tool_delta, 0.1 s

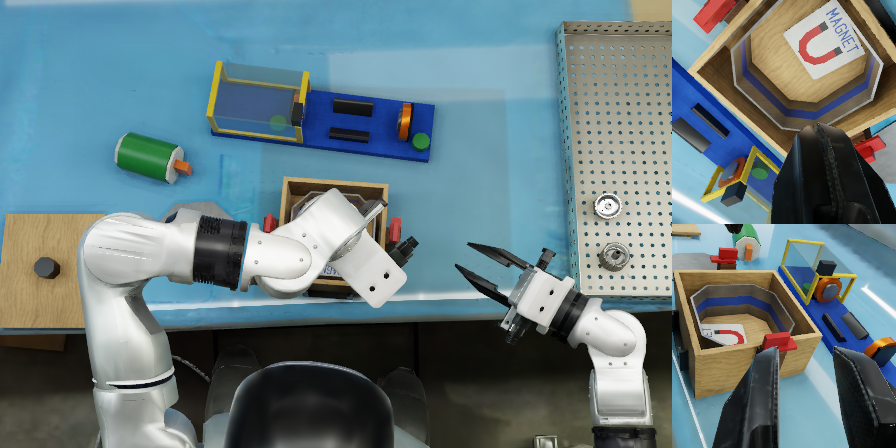R 152 789 150, -81 25 53, 47 -26 84, 23. L 0 790 175, 3 98 17, -73 14 -67, 0. Camera 955, 0 97 24, 100 0 0

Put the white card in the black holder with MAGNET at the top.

R500500500500500500501 L501499500500501502500
